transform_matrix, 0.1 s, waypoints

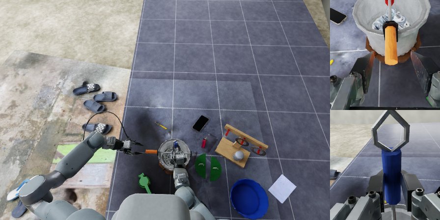R 437 -62 377, 97 14 -18, 15 -99 0, 20. L 431 149 276, 4 -81 -58, -100 1 -8, 48. Camera 73 -28 1434, 49 3 -87, 4 -100 -1
right matrix: 0.182 0.146 0.972 0.437 0.025 -0.989 0.144 -0.062 0.983 -0.002 -0.184 0.377; gripper: 0.020
left matrix: -0.077 -0.996 0.039 0.431 -0.580 0.013 -0.815 0.149 0.811 -0.085 -0.579 0.276; gripper: 0.048

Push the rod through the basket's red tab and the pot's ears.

right matrix: 0.194 0.158 0.968 0.434 0.029 -0.987 0.155 -0.061 0.981 -0.002 -0.196 0.369; gripper: 0.000
left matrix: -0.070 -0.997 0.043 0.431 -0.571 0.004 -0.821 0.149 0.818 -0.082 -0.570 0.277
